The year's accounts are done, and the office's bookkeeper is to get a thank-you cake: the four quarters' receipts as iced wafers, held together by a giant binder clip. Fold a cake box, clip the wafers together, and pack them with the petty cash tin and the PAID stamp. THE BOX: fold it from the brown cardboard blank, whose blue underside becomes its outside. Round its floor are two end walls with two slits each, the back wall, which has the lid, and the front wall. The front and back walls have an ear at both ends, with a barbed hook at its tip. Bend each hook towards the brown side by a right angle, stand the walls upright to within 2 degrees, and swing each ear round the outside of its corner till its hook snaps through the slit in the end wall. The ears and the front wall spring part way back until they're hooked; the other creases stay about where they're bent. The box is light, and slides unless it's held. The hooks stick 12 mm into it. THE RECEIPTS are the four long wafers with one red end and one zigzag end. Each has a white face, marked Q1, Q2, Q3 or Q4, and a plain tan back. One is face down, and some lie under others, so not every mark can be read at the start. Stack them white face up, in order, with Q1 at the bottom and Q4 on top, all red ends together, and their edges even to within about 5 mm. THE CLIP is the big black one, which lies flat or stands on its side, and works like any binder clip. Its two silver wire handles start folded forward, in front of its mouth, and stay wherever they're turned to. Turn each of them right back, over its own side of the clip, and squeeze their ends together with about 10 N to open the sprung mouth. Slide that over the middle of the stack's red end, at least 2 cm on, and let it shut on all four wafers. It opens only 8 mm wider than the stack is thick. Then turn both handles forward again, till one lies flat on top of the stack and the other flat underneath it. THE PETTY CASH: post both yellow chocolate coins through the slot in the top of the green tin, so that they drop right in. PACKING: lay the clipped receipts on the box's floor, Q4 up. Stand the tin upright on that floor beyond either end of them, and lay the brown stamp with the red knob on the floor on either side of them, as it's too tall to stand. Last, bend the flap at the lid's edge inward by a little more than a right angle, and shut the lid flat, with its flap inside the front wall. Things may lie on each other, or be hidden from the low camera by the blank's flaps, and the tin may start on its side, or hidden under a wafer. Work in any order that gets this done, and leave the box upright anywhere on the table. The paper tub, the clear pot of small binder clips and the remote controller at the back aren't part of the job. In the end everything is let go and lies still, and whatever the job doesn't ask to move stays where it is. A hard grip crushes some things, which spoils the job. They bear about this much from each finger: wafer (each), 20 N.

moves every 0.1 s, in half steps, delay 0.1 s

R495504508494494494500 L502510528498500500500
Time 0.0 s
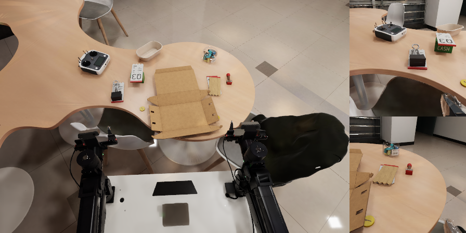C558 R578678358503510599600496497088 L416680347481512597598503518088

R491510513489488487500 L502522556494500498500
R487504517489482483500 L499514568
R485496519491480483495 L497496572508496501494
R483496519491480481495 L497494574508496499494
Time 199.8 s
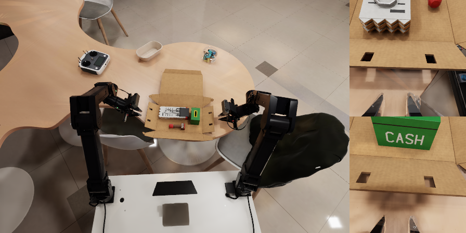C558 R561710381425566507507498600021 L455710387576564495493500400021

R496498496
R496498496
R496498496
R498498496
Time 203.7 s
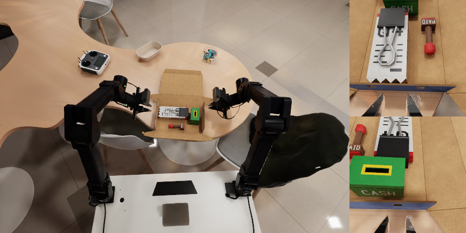C558 R547698394420559510513501599013 L472691380573568508495517402021

R501494576505510510500 L524490472529492510500
R500492580505510510500 L524500468529490510500
R502492578505510510500 L524504470529490510500
R502492578505510510495 L526500472531490510500
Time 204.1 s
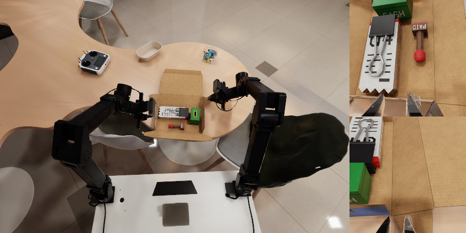C558 R547698408417554516519501598012 L477690371569569522496533406021

R502490580505510510495 L526500472531488510500
R500492578505510510500 L524500472529488510500
R500494578505510510495 L524498472531488508500
R500498580505510512495 L524500470533488508500
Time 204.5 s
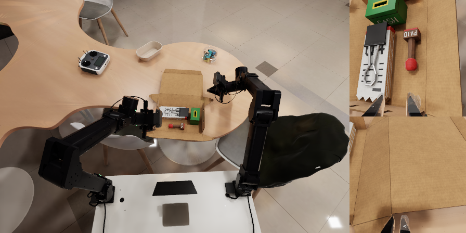C558 R547699422415548522525500597000 L483690362564568536497549413021

R503500576503510510500 L524498472531488508500
R503514572503510510500 L524504476531486508500
R501524570505510510500 L524512476531484508500
R501530564505510510500 L520514477530486506500
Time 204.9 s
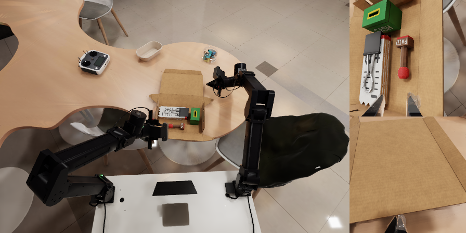C558 R547703435413542527530501595000 L488693353558564550496563423021

R502534560507510511500 L517518483532486504500
R502532556507510511500 L515524489532486504500
R502532550507508509500 L513524493530486504500
R501520540508506507500 L508512501524486502500
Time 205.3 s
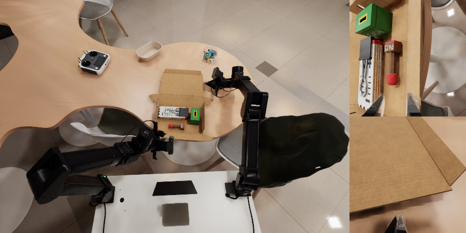C558 R547712444413537532536503593000 L492699347553559561494575434021

R500500524508504503500 L506510502522488500500
R501488514506502500500 L506512502520490499500
R501484510506502500500 L504512500518490501500
R501486508 L504506504516492499500
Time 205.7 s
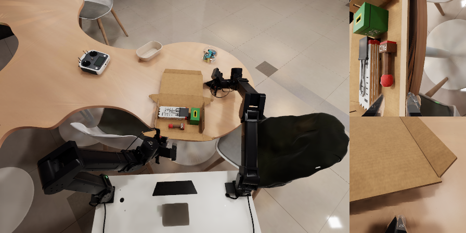C558 R547714447413535534537502593000 L494703345550554568494580441021

R502490506 L500504504514492499500
R499488508 L500504504512492499500
R500488506 L500504504512492501500
R500490504 L500504504512492501500
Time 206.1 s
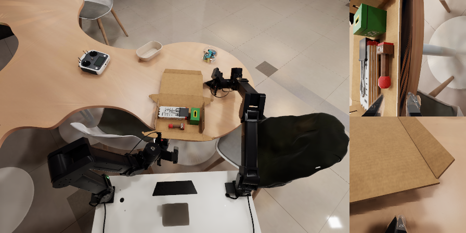C558 R547714447413534534537502593000 L495705345549550571494583445021

R502492502 L498502504512492499500
R502494502 L498498506510494499500
L495494508506494498500
L495492508504494498500
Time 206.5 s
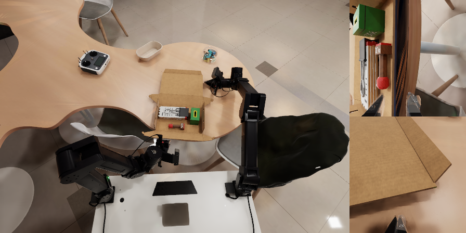C558 R547713447413534535537501593000 L495706344548548573494585448021

L495494508504494498500
L495494508504494498500
L495494508504494498500
L498496506
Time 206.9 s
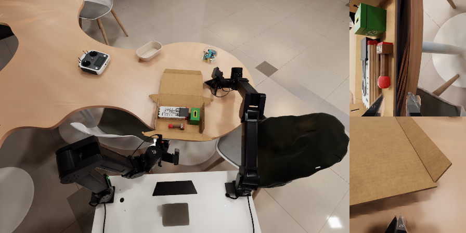C558 R547713447413534535537501593000 L495706345547547574494586449021

hold
hold
hold
hold
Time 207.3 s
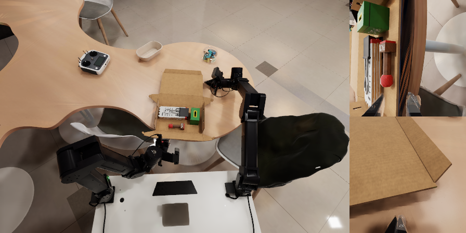C558 R547713447413534535537501593000 L495706345547547575495586449021

hold
R486504501 L497510518
R472506502 L493520536
R464508503 L499524546500504500500
R458506501 L509522547502506498500
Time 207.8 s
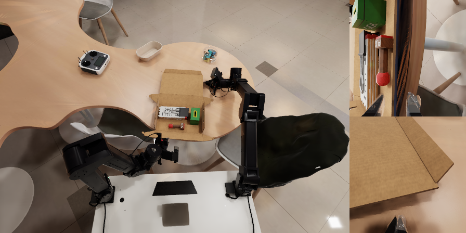C558 R544714448413534535538501593000 L493710350546548575495586449021

R462508501 L510510529502506498500
R466508504500504500500 L507500509
R480504505 L506496500502504498493
R490500503 L504498500500504500493
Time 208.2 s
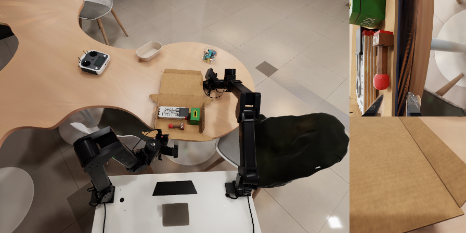C558 R538716448413535536538501592000 L494711354547547575496586449018

L502500500500504500489
L502500498500502500491
L502500498500502500493
hold
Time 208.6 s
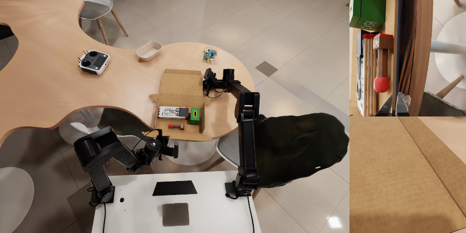C558 R537715448413534536539501592000 L494711354548547574495586449002

hold
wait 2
R500476496508500499500 L500494504486500501499
R501452490516500499500 L502488506470500502499
R499434488524498500500 L501488508460500503499
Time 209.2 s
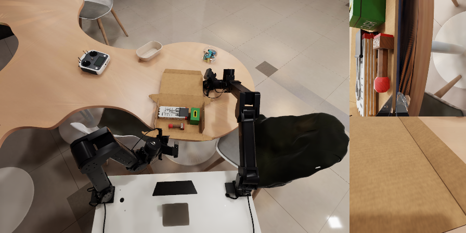C558 R538713447414535538540499592000 L494710354547553571495582442002

R495426486530496500500 L503490508458502503499
R489430479530494500500 L504490506456502503499
R488434475528494500500 L504488506458502503499
R486438469526494500500 L502490506458502503499
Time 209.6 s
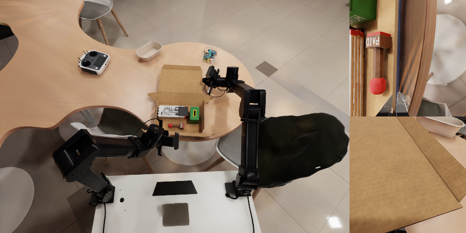C558 R539702444415530544541484590000 L494708357546571554495563422002

R484440465528494500500 L501492508458502503499
R483442463528494500500 L503492508458502503499
R481444461528492500500 L503492508458502503499
R481448455528492500500 L501494510458502503499
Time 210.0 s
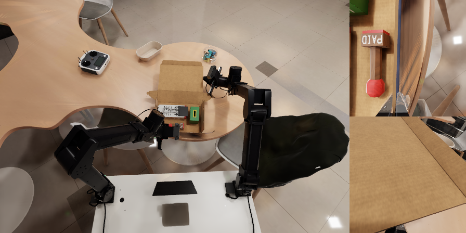C558 R539692438416524548541471586000 L494706359544583533494540408002

R479452450528492500500 L501494510458502503499
R480456448528492500500 L501496510458502503499
R478456448528492500500 L501496510458502503499
R478458444528490500500 L502496506458504501499
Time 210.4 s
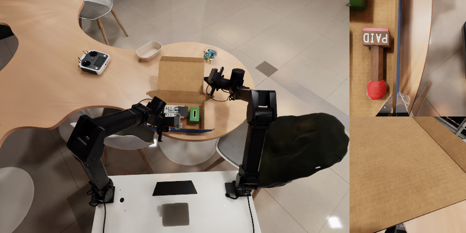C558 R539686430417519552541458581000 L494706363542590511494514401002

R478458444528490500500 L502498504456504501499
R478456444534490498500 L500502496470504500498
R476454442540490499500 L501506488484504499498
R474458440544488497500 L501506484494504500498
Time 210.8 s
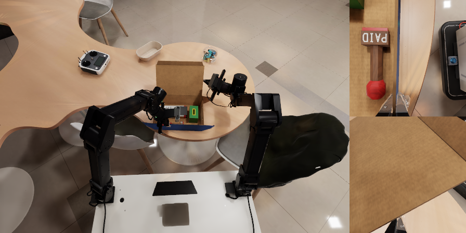C558 R539681422417512555541445573000 L494705366543590496495498400003

R474462438544488497500 L503506484494504502498
R472470436544488497500 L503508486494504502498
R471474436544486497500 L501506486494504502498
R471480454530486498500 L503506486494504502498
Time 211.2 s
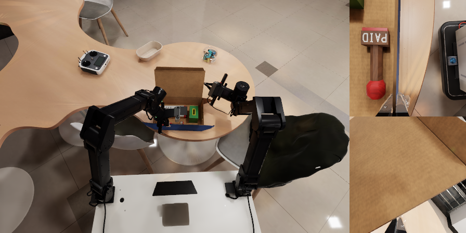C558 R539677413418501557540429558000 L494705366542590496494498400003

R472482470518486499500 L503506486494502500498
R489488479508486499500 L501506486494502500498
R503494482506484498500 L503506486
R511498483504486498500 L503506488
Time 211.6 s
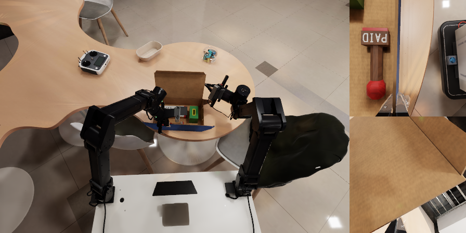C558 R540675411417498556539425554000 L494705365542591495493498400002

R511500487502488500500 L501502490
R514502495500494500500 L501502492
R514504499 L501502492
R516506503 L501502492
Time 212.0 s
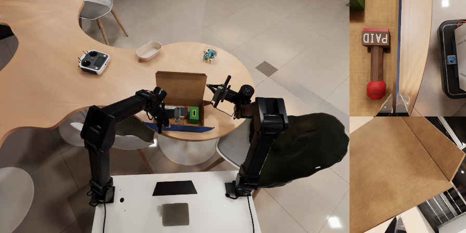C558 R542674409415497552536424554000 L494705365542591495493498400002

R514506503 L501502492
R514506503 L502502494
R512508503 L502502494
R508508503458498525500 L502502494
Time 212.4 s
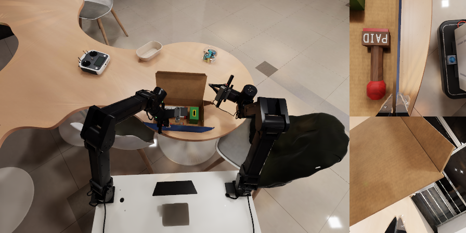C558 R545673409415497552536424554000 L494705365542591495493498400002

R502508502418496548500 L502502494
R500508502393494563500 L502502494
R500510502385494566500 L502502494
R500510502383494568500 L502502494
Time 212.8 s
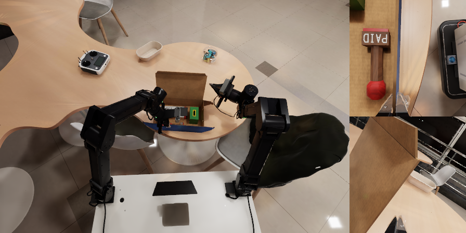C558 R545673409415497552551477583000 L494705365542591495493498400002

R500510504381496568500 L502502494
R500510504383496568500 L502502494
R500510504383496568500 L502502494
R500508502385496568500 L502502494
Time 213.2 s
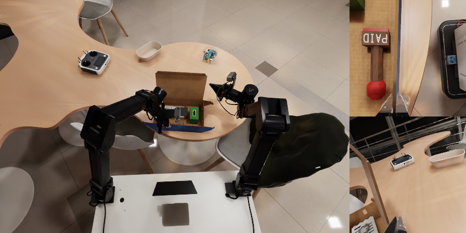C558 R545674409415498552542556571000 L494705365542591495493498400002

R500508502383494568500 L502502494
R500508504425496545500 L502502494
R500508504464498522500 L502502494
R500508502490500505500 L502502494
